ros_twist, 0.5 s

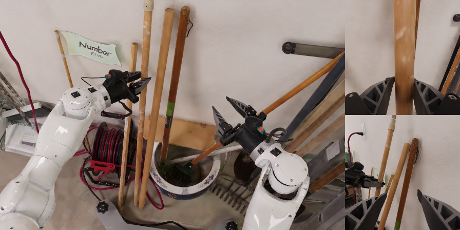R 544 -142 971, 73 67 -11, 67 -74 -1, 51. L 673 114 868, 69 -68 -26, -67 -73 14, 28. Camera 100 -62 1784, 44 7 -90, 15 -99 0

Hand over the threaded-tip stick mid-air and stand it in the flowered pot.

right_twist: {linear: {x: 0.011, y: 0.038, z: 0.094}, angular: {x: 0.02, y: 0.00, z: 0.01}}
right_gripper: {position: 0.050}
left_twist: {linear: {x: -0.195, y: 0.063, z: 0.128}, angular: {x: -0.06, y: -0.21, z: 0.00}}
left_gripper: {position: 0.000}
